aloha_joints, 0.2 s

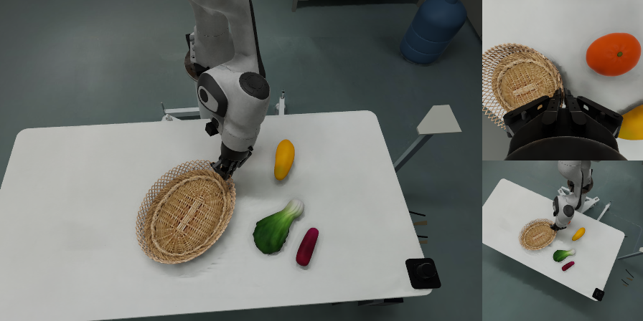R joints -13 18 3 -137 -41 158 144, 510 -89 59, 10 -24 -96, -32 91 -26, 6. Camera 905 -168 887, -45 14 -88, 28 96 1
[-0.220, 0.310, 0.055, -2.395, -0.709, 2.765, 2.505, 0.07]

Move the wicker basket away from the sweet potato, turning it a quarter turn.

[-0.229, 0.270, 0.072, -2.413, -0.664, 2.734, 2.462, 0.00]
